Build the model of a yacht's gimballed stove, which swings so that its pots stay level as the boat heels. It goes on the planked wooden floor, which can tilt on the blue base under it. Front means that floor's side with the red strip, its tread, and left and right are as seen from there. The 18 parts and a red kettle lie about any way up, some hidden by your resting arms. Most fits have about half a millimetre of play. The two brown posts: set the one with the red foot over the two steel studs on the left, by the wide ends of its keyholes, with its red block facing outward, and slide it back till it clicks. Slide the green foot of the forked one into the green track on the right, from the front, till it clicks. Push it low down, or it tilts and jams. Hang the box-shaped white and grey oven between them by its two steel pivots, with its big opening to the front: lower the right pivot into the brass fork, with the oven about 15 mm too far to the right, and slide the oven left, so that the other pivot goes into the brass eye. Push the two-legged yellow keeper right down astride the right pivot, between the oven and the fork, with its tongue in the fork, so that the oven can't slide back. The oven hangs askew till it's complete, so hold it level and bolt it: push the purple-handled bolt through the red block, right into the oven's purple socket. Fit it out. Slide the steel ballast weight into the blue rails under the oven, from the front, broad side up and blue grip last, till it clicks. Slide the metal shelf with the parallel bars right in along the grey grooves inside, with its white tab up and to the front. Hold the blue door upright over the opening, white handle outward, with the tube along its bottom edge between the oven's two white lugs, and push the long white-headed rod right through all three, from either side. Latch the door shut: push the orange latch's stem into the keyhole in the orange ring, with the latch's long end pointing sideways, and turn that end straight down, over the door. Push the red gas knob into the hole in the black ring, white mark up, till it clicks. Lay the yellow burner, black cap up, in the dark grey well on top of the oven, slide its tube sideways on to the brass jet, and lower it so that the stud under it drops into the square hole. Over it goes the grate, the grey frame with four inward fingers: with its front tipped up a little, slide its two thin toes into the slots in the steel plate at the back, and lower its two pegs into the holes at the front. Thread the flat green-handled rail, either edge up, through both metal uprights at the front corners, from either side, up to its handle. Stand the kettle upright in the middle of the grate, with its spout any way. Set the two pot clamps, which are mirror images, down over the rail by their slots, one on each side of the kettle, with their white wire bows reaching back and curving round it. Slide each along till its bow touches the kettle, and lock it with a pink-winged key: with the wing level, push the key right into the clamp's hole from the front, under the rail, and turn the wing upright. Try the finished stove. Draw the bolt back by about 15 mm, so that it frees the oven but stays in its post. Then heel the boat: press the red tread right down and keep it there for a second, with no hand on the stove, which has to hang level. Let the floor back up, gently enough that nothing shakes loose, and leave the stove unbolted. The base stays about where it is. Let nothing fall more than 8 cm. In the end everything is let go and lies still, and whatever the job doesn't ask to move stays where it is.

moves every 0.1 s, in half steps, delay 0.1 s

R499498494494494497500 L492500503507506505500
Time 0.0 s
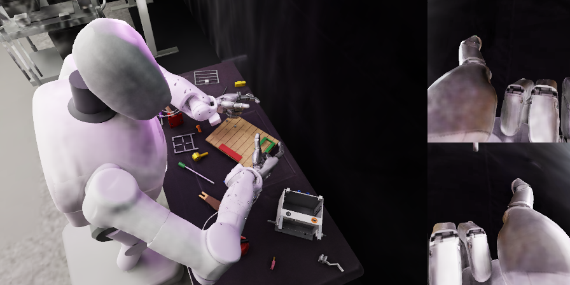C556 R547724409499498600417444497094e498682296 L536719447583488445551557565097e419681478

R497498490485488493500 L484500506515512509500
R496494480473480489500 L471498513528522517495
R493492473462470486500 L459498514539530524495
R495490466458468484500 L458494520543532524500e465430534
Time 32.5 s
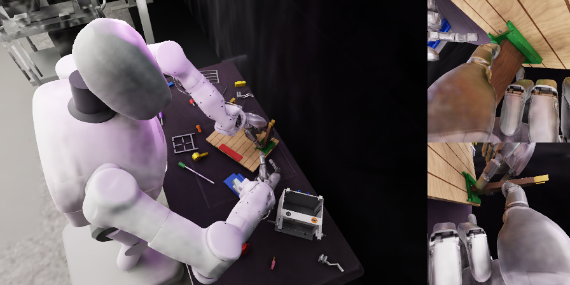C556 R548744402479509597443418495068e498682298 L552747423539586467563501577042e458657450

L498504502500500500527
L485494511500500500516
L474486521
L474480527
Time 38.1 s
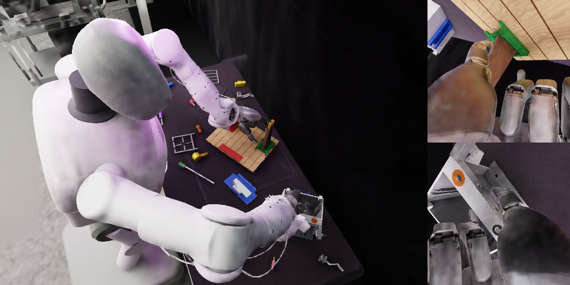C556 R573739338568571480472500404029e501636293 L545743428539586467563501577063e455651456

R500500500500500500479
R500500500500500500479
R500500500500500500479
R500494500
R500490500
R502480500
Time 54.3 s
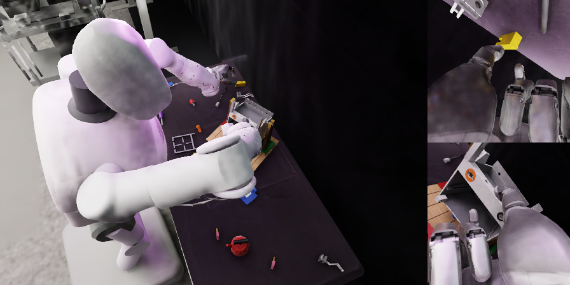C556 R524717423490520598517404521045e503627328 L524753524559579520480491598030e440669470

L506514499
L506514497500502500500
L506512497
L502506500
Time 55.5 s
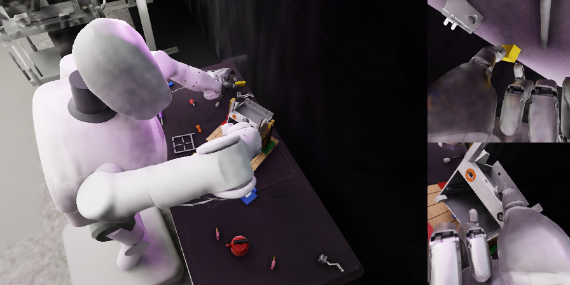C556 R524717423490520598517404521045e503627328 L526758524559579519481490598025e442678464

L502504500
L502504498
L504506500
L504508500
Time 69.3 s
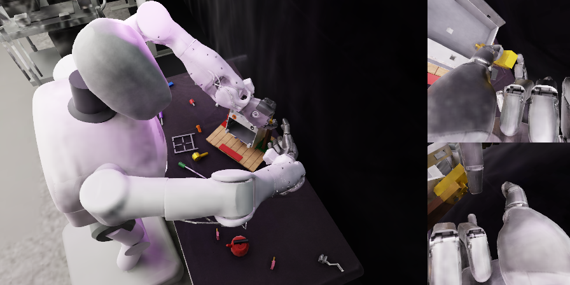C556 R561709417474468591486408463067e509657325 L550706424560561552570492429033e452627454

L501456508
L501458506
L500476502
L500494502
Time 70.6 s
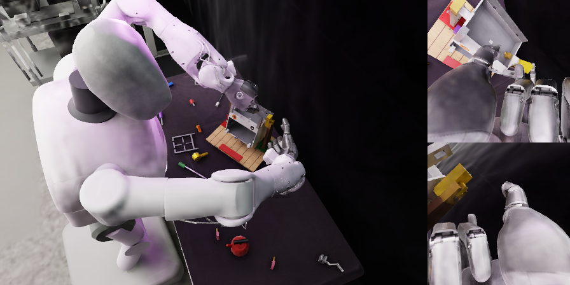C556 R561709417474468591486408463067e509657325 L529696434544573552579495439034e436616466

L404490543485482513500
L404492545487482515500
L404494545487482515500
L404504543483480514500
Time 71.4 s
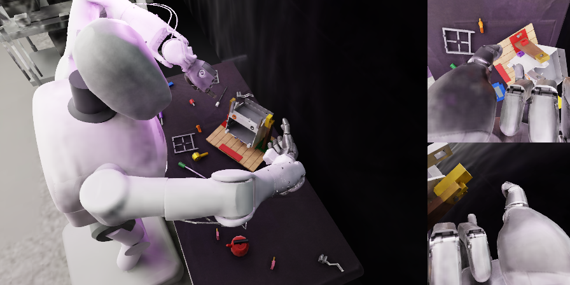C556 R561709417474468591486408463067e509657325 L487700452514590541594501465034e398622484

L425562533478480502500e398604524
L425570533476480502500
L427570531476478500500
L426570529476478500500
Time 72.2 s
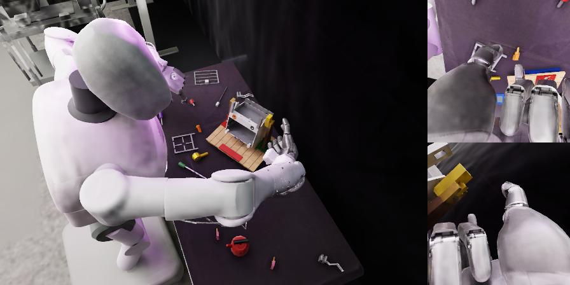C556 R561709417474468591486408463067e509657325 L455728466503599511600497495034e355664477

L423572532476480502500
L425572531476480502500
L427572531478480502500e478484484
L446552523484484502496e494470503
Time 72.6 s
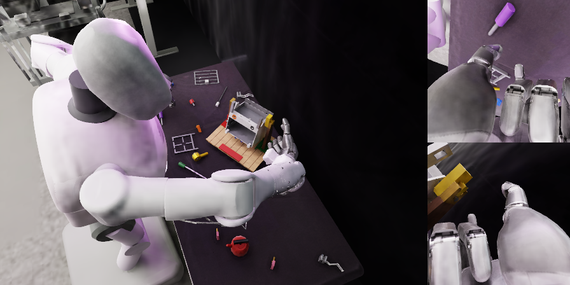C556 R561709417474468591486408463067e509657325 L439744473502600494599499511034e345664469

L463534516490490501500
L483516508496496500500
L496504500e503492506
Le505490506
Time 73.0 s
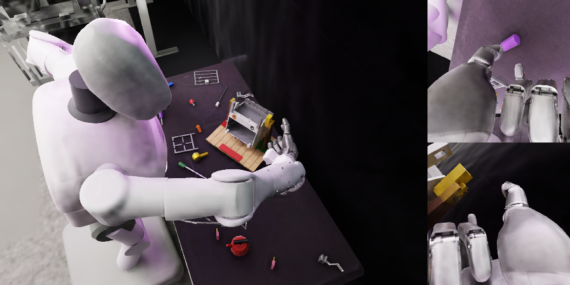C556 R561709417474468591486408463067e509657325 L433750476502599488598501517033e344661469

hold
hold
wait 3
L498520498500496500500
L498540496498494500500
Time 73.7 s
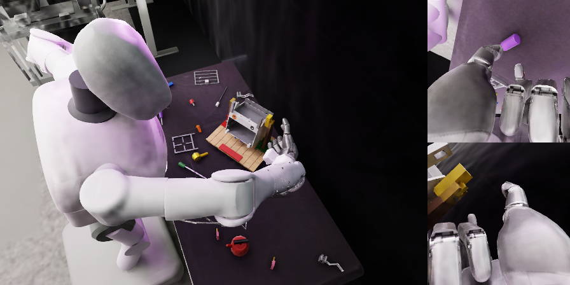C556 R561709417474468591486408463067e509657325 L433751475502599488598500518033e346660470

L500544496498496500493e540480536
L500540498500498498493e546474544
L498530496
L500520498
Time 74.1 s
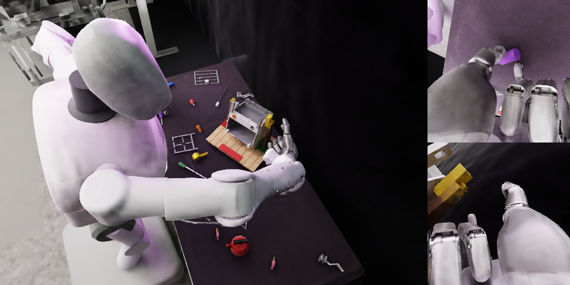C556 R561709417474468591486408463067e509657325 L433759475503599487598500520025e352658476

L502510500
hold
hold
hold
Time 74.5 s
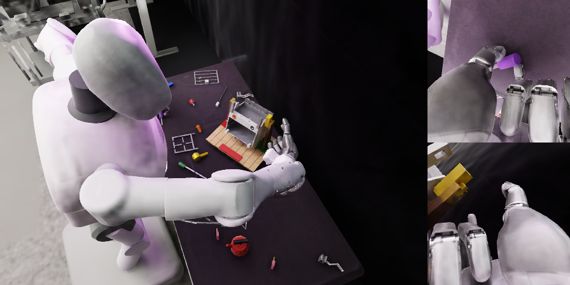C556 R561709417474468591486408463067e509657325 L433761474503599487598500520025e354657478

hold
L500500502500500500482
L500500502500500500482
L500500500500500500495
L500500500500500502495
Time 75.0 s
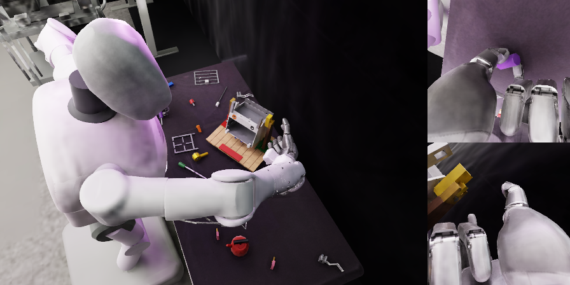C556 R561709417474468591486408463067e509657325 L433761475503599487598500521014e355657478

L500500500500500502495
L500494500
L498490500
L498482498
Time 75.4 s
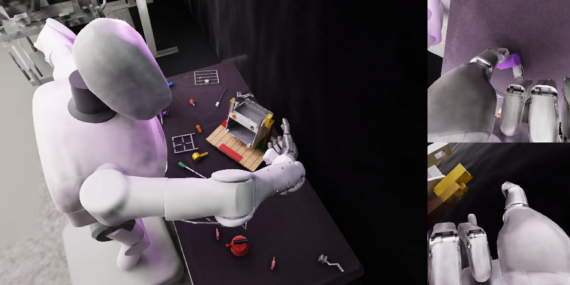C556 R561709417474468591486408463067e509657325 L433760475502599487598500521014e354657477

L498474498
L498468500
L498462500e481486486
L498478500e491484495
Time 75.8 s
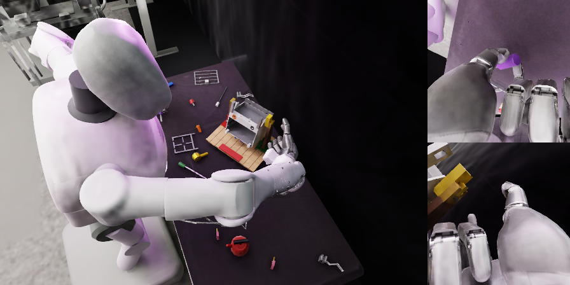C556 R561709417474467591486408463067e509657325 L433754475502599487598500520014e349657474

L498496498
hold
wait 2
R495502494505506506500 L516496498496496504490
R493504489511512513500 L536492497493490509490
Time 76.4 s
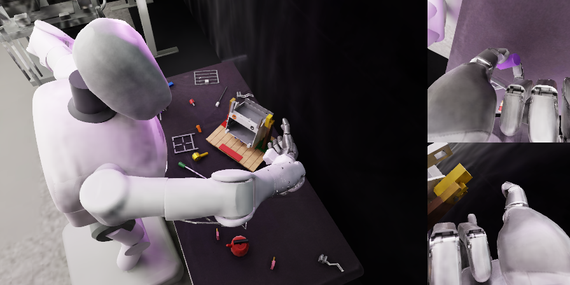C556 R560709417475467591487408463067e509657324 L433752475502599487598501521014e350655474

R489508473521524526500 L570484493486480519490
R482516462526534540500 L596480493478472526490
R473520454524536544500 L606476494479470528490
R468520455525534546500 L606476492479470530490
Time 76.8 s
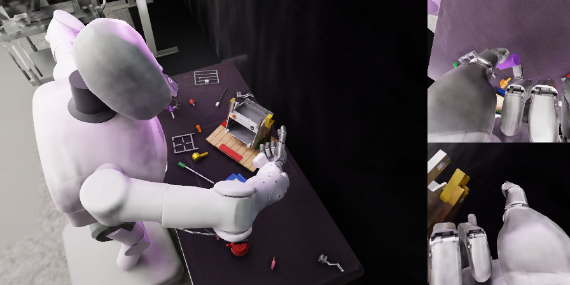C556 R556711410507448585501415448067e508659314 L452748473489595470589523539014e371650485

R452522460521528550500 L606478490479472530490
R439524468517524555500 L605480488479472528490
R426524481512514557500 L605480488477472528490
R415526494510504559500e485516453 L603478488477472528490
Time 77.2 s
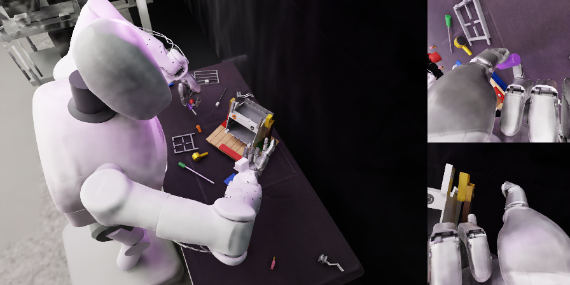C556 R545716404539446575520425436067e507661305 L472743471479586453573546551014e398643489

R417528516512504559500e489528473 L603478488477470528490
R423532532514504559500 L603480488477470530490
R421542540504504560500 L588496475484480522490
R422552542494506561500 L573512465491490511490
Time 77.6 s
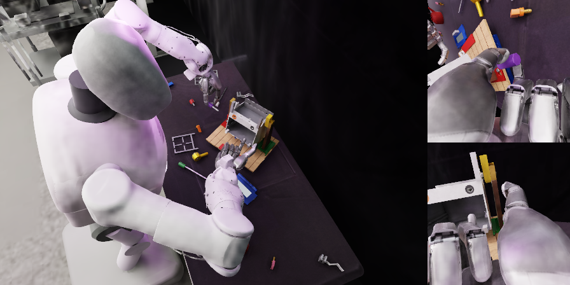C556 R528723408562464569547446430067e505666301 L494739469476571434549567555014e420644485

R422552548492504561500 L536512478496496504490
R423552552490500561500 L507504491
R434540563502502558500
R445530574514510557500
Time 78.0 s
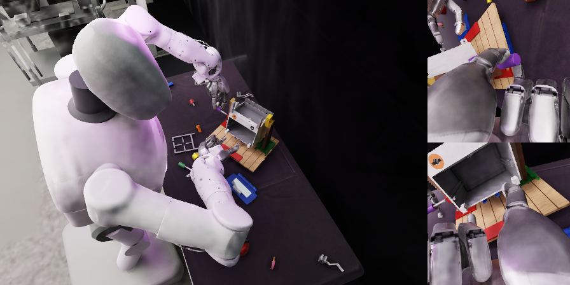C556 R512734419573499568565469430067e504673308 L501740465475569432546570554014e428647482

R451530577516516557500e472582539
R455528575514518557500e461592534
R469524553512514543500
R482516538511508527500
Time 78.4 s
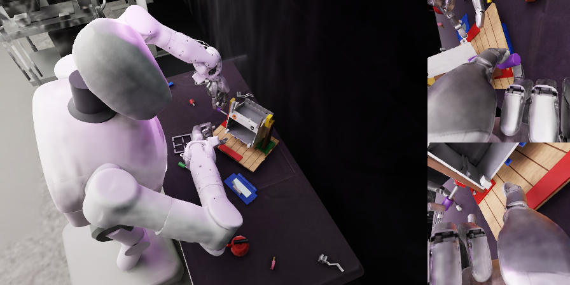C556 R503740434576523561562504421067e499688316 L501740465475569432546570554014e428647482

R492508519505504514500
R496500504e487518495
Re489514491
hold
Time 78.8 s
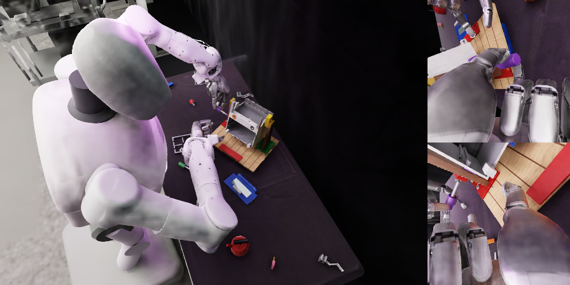C556 R501742437575528560559512420067e497693318 L501740466475569432546570554014e428647482

hold
hold
hold
hold
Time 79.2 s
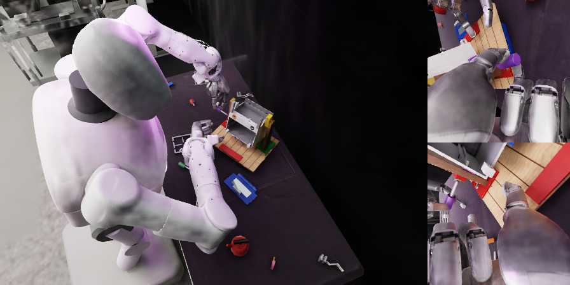C556 R501742437575528560559512420067e496693318 L501740466475569432546570554014e428647482

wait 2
L502500502502494502490
L502500504502488504490
L502500500500492502490
L500500500
hold
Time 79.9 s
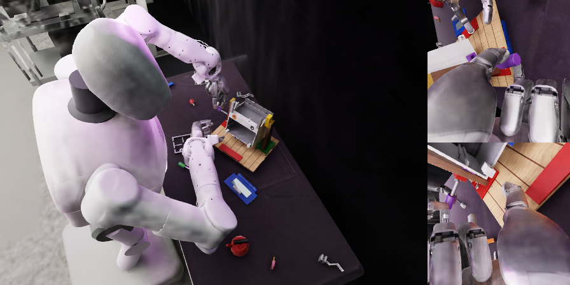C556 R501742437575528560559512420067e496693318 L501741466478569431542570558014e428647482

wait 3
L500500498500502500490
L498500498502504498490
L500500498
L504500498
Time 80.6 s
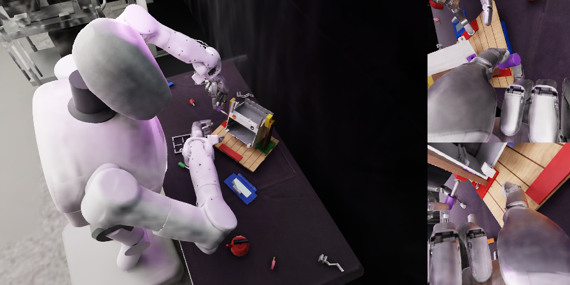C556 R501742437575528560559512420067e496693318 L501741466477570432543570557014e428647482

L506500495
L505500493
L505500493
L505500493
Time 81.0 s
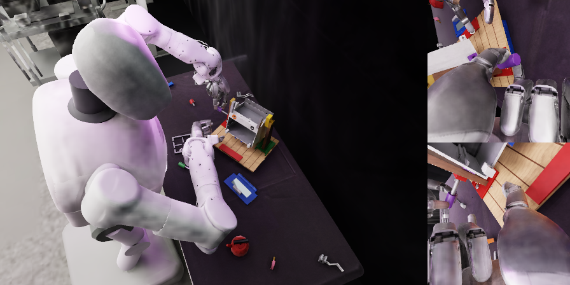C556 R501742437575528560559512420067e496693318 L502740465478570432543570557014e428647482

L506500495
L504500496
hold
hold
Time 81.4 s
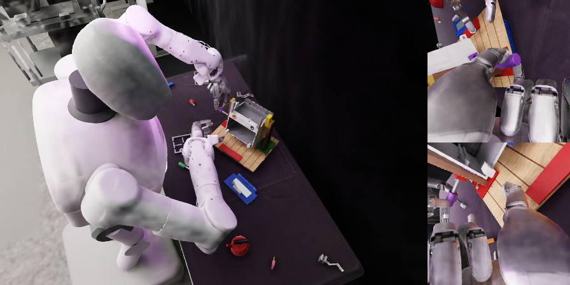C556 R501742437575528560559512420067e496693318 L503740464477570432543570557014e429647481

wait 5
L504500498
L506502495
L506502495
L504500498
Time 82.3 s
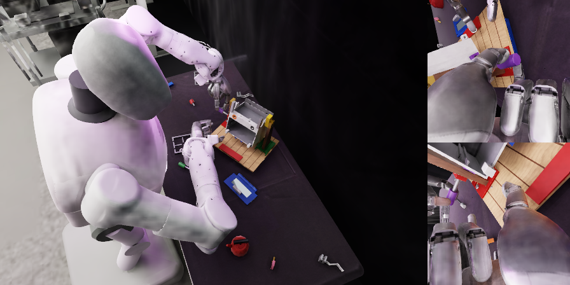C556 R501742437575528560559512420067e496693318 L504740463477570432544569557014e430647481

L504500498
hold
L504502498
L506502495
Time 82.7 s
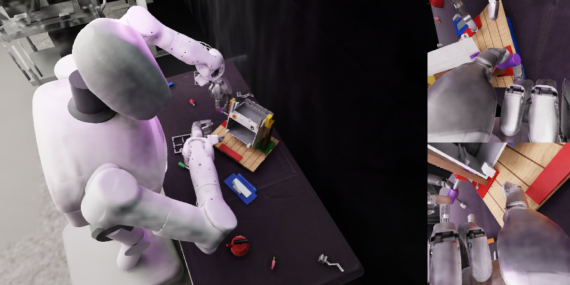C556 R501742437575528560559512420067e496693318 L505740463477570432544569557014e430647480

L504500496
L504500498
L506502495
L504502498
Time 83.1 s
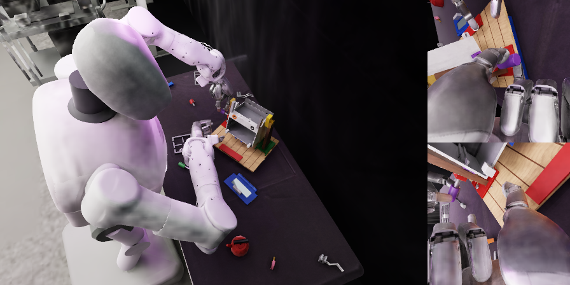C556 R501742437575528560559512420067e496693318 L506740462477570432544569557014e431648480

hold
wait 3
R495492486500496500500
R489484471500494500500
R505474451500490498500e494496434
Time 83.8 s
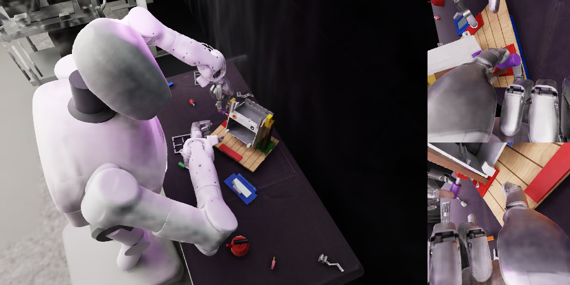C556 R500740435574528561560512421067e496692315 L506740461478570432543570557014e432648480

R520466438500486496500e492488414
R525478451498490498479
R524488478498494498479
R521490486500496498473
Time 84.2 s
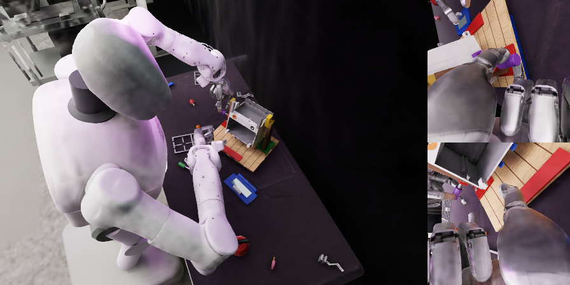C556 R503735426569527567567510426053e496690303 L506740462478570432543570557014e432648480

R521490486500498498484e488508479
R530486481498496498482e487506473
R538488474498494498489
R563480466497492494500
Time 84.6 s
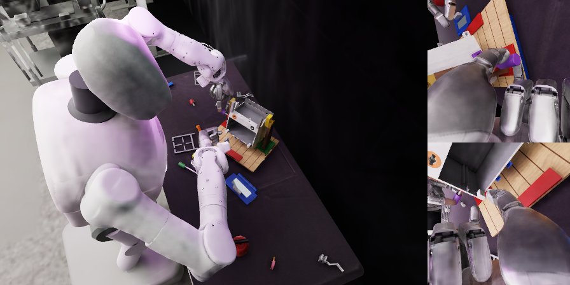C556 R509733422567527569569509429021e495688298 L506740462478570432543570557014e432648480

R585474460495488492500
R595476467493490493500
R598480474493492493500e506488497
R573486483495494494500e500500502
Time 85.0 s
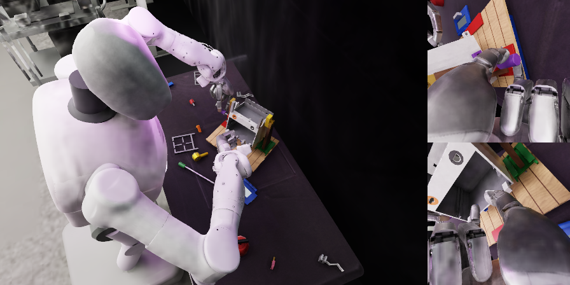C556 R527728415563527573575502434018e497682294 L506740462477570432543570557014e432648480

R545494490
R522496496
R506496499
hold
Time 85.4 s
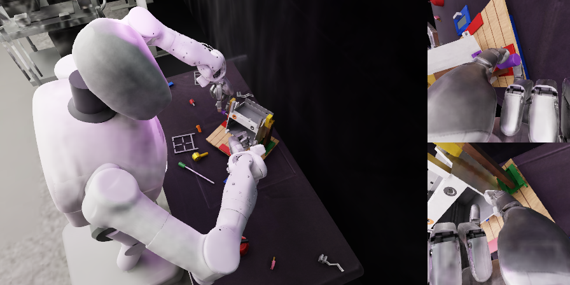C556 R535727413562527573576500435018e497682294 L506740462477570432543570557014e432648480

hold
R507502509
R514504517
R509504513
R507504511500498500495
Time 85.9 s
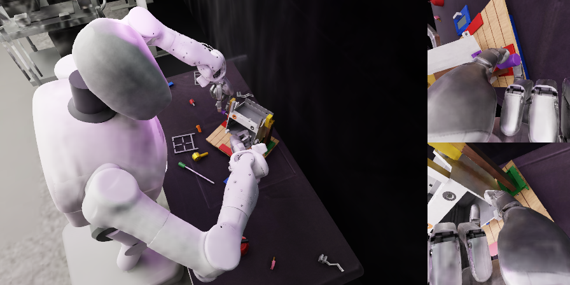C556 R537728415563527573576500435018e498683296 L506740462477570432543570557014e432648480

R509504513500498500495
R509502515e496518517
R505502510e493520511
R503504508
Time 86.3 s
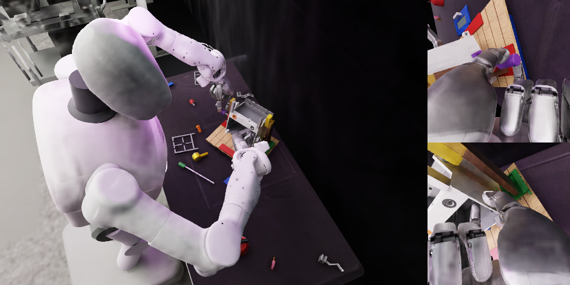C556 R539728417562527574577500436013e498684299 L506740462477570432543570557014e432648480

R507504509
R507504509
R507502509
R505500508
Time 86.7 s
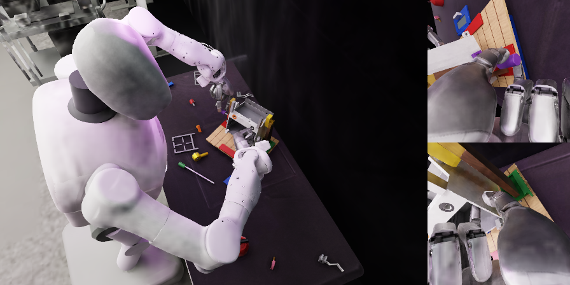C556 R540729419562527574577500436013e498686301 L506740462477570432543570557014e432648480

R503500506
hold
hold
hold
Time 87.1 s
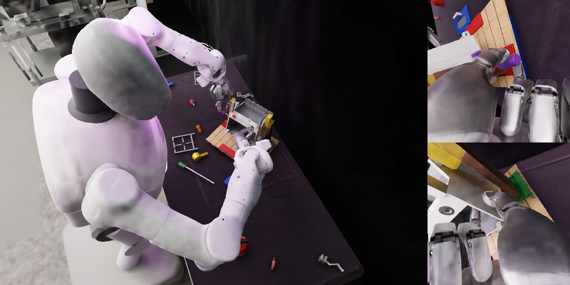C556 R541729419562527574577500436013e498686302 L506740462477570432543570557014e432648480

hold
R498500500500500500488
R500500500500500500488
hold
hold
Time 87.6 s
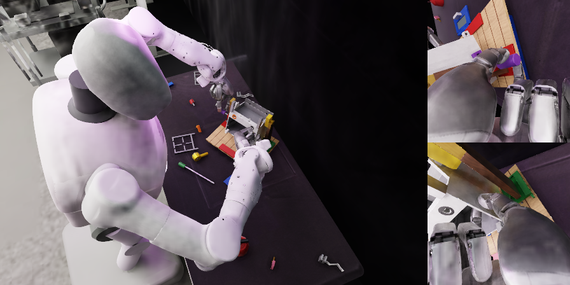C556 R541729419562527574577500436002e498686303 L506741462477570432543570557014e432648480

hold
R500502502506500495500
R502504504509500493500
R505504506509500493500
R504504504507500493500e492516503
R502504504507500493500e490516503
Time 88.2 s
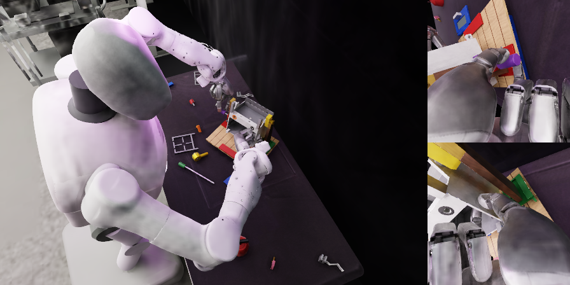C556 R541730420563520575577500436002e497687303 L506741462477570432543570557014e432648480

R503504506509500493500
R505504506509500493500
R504504504509500493500
R502502504509500493500
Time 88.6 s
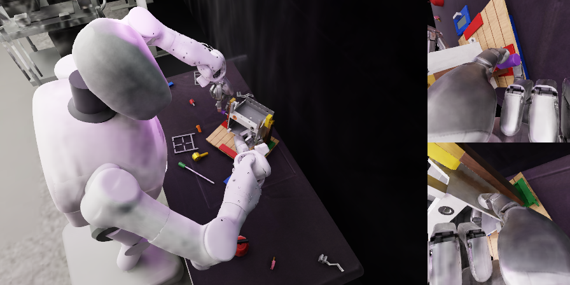C556 R542731421563511576577499436002e496690304 L506741462477570432543570557014e432648480

R503502506509500493500
R505504506509500493500
R505504506509502493500
R502502504506502495500
